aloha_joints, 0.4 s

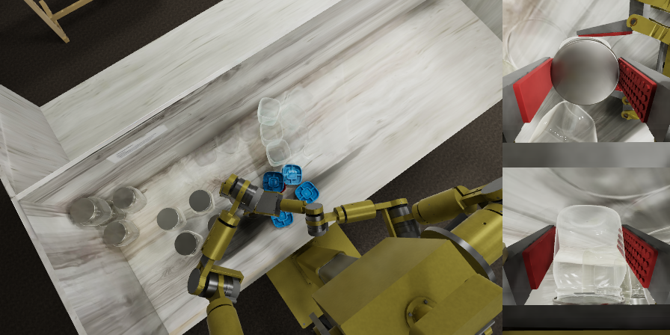R joints -89 113 -154 69 -35 -42 33, 470 156 26, 57 56 -60, -70 71 0, 54. L joints -133 -95 150 -78 -35 104 -13, 477 161 83, 0 0 -100, -77 -64 0, 55. Camera 333 186 1257, 18 -12 -98, -57 -82 0
[-2.328, -1.663, 2.623, -1.365, -0.620, 1.812, -0.226, 0.66, -1.554, 1.978, -2.691, 1.204, -0.609, -0.739, 0.577, 0.65]

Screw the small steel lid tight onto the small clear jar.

[-2.333, -1.655, 2.636, -1.361, -0.633, 1.798, 0.047, 0.51, -1.553, 1.979, -2.692, 1.203, -0.599, -0.749, 0.574, 0.49]
